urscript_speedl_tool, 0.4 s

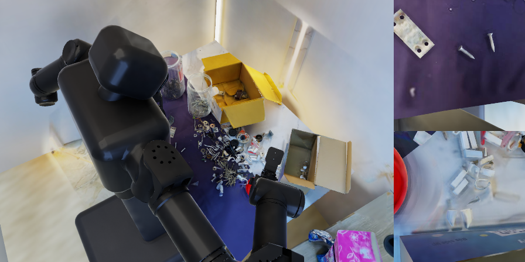R 233 1047 470, 17 87 47, 93 1 -36, 26. L -167 1055 742, 25 87 -44, -87 0 -49, 26. Camera 1097, -1 83 55, 100 1 0

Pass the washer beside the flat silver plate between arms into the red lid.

speedl(in_tool([0.000, 0.000, 0.000, 0.00, 0.00, 0.00]), a=5) # right
rq_move(186) # right
speedl(in_tool([-0.028, 0.001, 0.035, 0.00, 0.00, 0.00]), a=5) # left
rq_move(185) # left
